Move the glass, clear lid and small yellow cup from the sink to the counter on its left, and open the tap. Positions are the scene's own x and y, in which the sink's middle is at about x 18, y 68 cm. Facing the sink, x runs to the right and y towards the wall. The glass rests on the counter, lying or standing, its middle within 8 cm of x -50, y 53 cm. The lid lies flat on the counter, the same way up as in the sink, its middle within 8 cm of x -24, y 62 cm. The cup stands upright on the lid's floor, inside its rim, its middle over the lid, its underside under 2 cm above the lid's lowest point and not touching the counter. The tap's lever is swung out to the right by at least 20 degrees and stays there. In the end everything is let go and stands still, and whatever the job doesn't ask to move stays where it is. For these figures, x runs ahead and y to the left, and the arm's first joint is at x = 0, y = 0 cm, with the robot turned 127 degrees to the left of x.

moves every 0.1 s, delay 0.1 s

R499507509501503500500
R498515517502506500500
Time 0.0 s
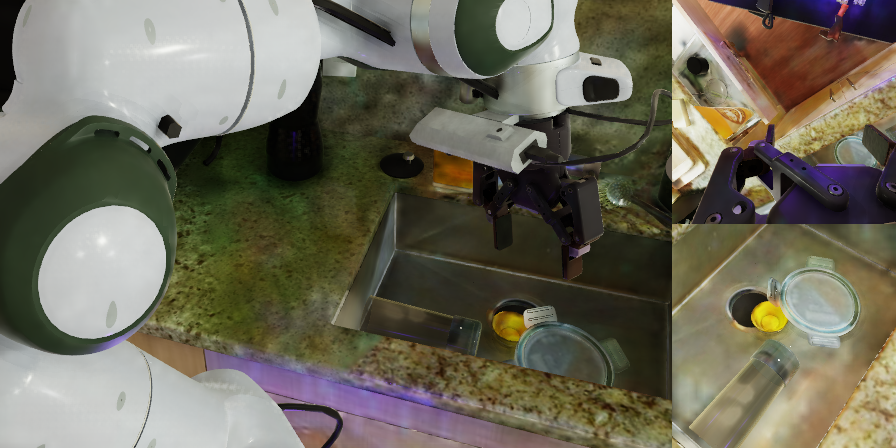C538 R551641413514597478446526580090e455571345

R496527532503511500500
R495537544505514501500
R494547555506518501500
R494553561506521502500
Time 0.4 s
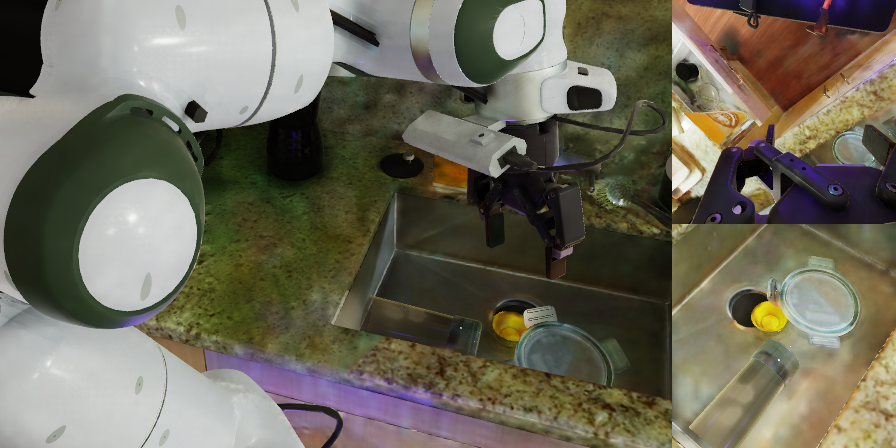C538 R549648422513597480453524585090e459569348

R495556565506523502500
R495556567507524502500
R496554570508524503500
R496553571508525503500
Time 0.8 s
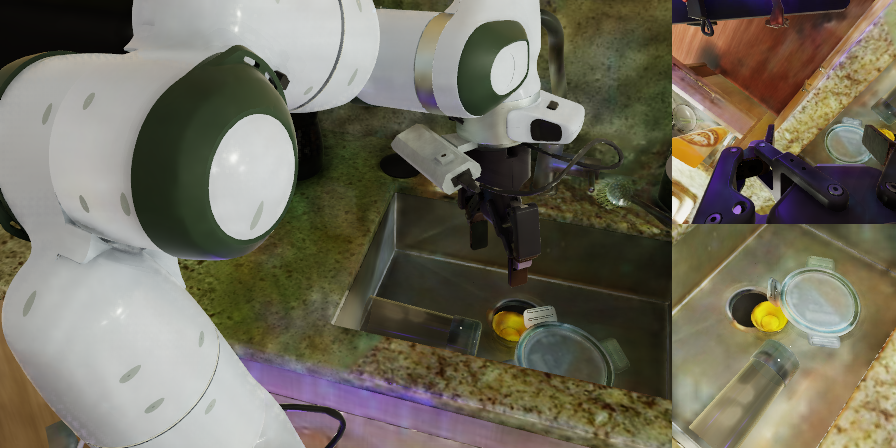C538 R547665439509598483472519594090e470567357

R496553572508525503500
R497554572507525503500
R498555571507524502500
R499557571507524503500
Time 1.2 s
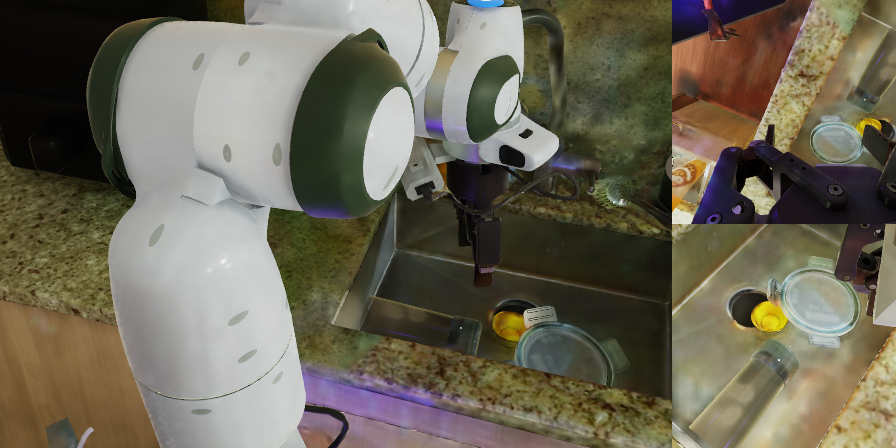C538 R544681459505599490495511599090e488568368

R498560570507524503500
R496563569506524503500
R496564564506522502500
R497564559506521502500
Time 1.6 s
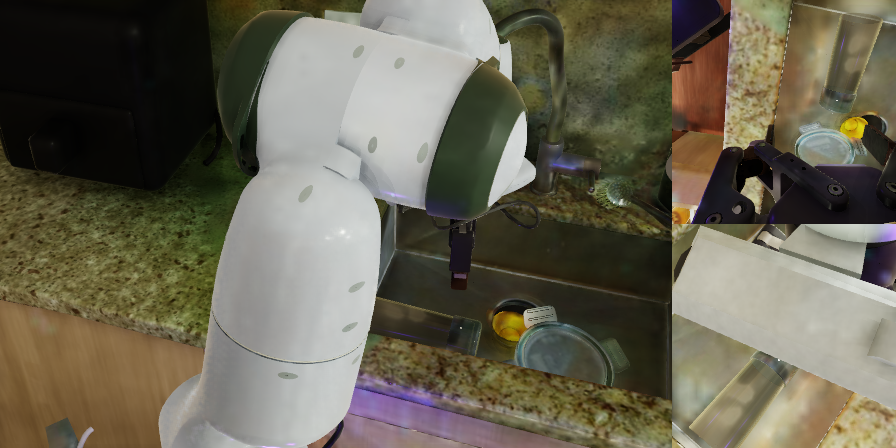C538 R542698477501600496518504598090e507575379

R499558548504515501500
R501551540502510501500
R503539531501505500500
R504531525500503499500
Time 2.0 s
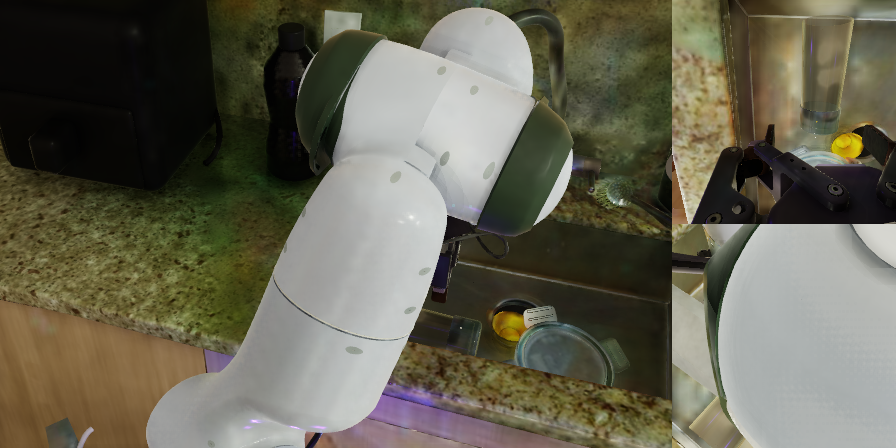C538 R540716490498600499531501595090e518586391

R505522519
R505517516500502498500
R505510512501502498500
R505505508501501497500
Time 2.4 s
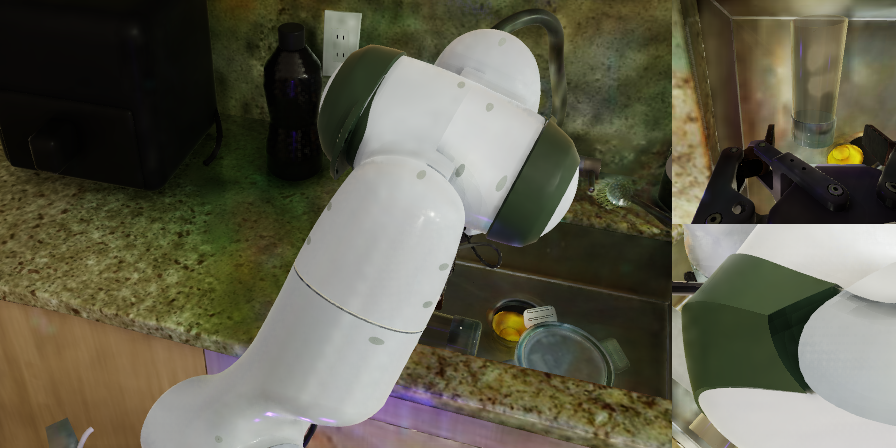C538 R540723494497600499533502595090e522592396

R505502505501501497500
R505500504500501497500
R505500503
R504500503
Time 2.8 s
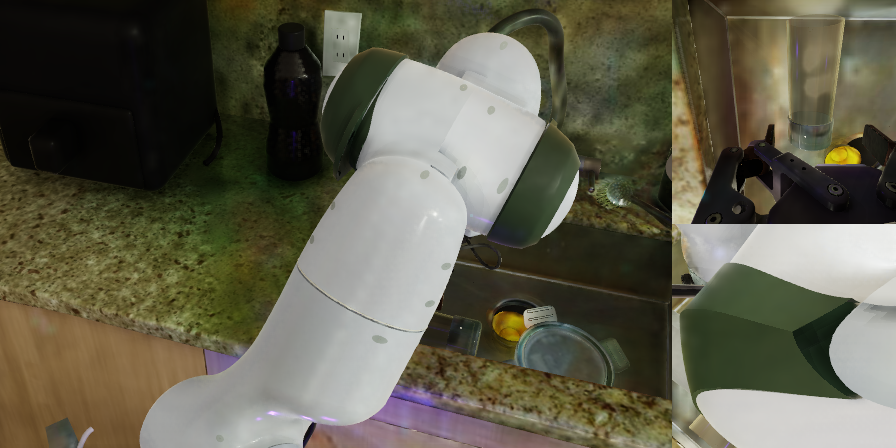C538 R541724495498600500533501595090e522593397

R503500502
R502500501
hold
hold
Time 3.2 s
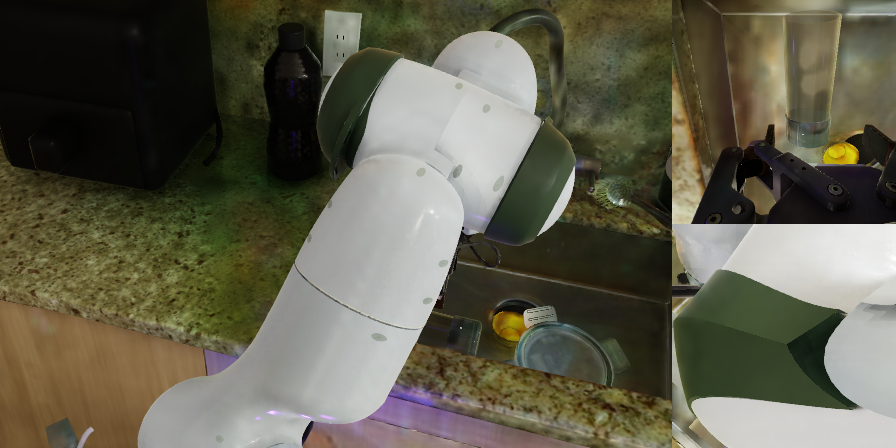C538 R541724496500600500533501594090e522593398

hold
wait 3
R499512503
R499523507
R498540508501499501500
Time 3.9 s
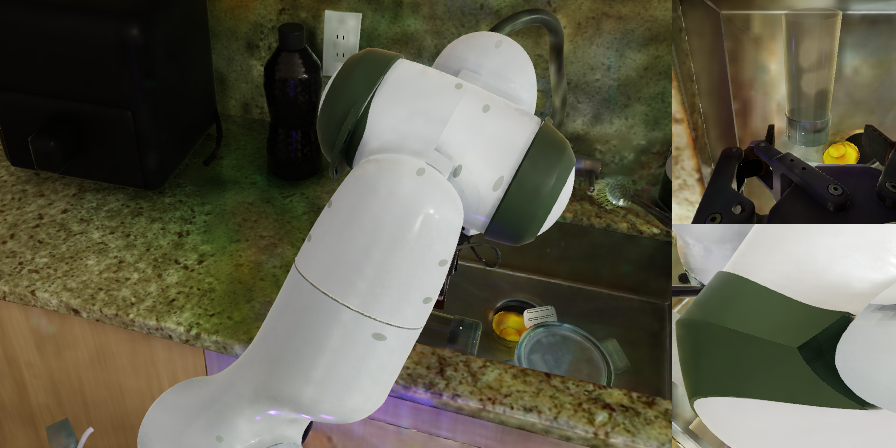C538 R542725496500600499533501594090e522594399

R497553510501498501500
R498556508
R499554507
R500545506
